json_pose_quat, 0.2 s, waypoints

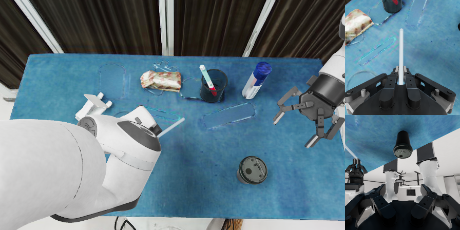R 440 -275 254, -71 49 -51, -57 -82 0, 85. L 444 89 73, 29 -32 -90, -74 -68 0, 10. Camera 210 2 845, 38 4 -92, 11 -99 0
{"right": {"position": [0.440, -0.275, 0.254], "rotation": [0.146, -0.829, 0.261, 0.473], "gripper": 0.085}, "left": {"position": [0.444, 0.089, 0.073], "rotation": [0.091, 0.893, -0.393, 0.202], "gripper": 0.010}}

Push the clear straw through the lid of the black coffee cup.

{"left": {"position": [0.445, 0.089, 0.073], "rotation": [0.091, 0.893, -0.392, 0.202], "gripper": 0.000}}
